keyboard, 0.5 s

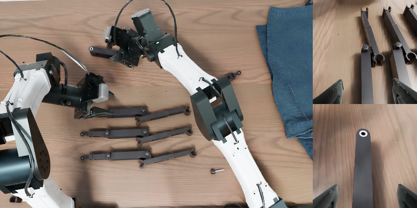R -155 866 498, -77 59 23, 20 -12 97, 59. L -151 796 288, 81 59 3, 3 0 -100, 52. Camera 907, -2 94 34, 100 2 0

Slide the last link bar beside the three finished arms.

R> a3 f5 w2
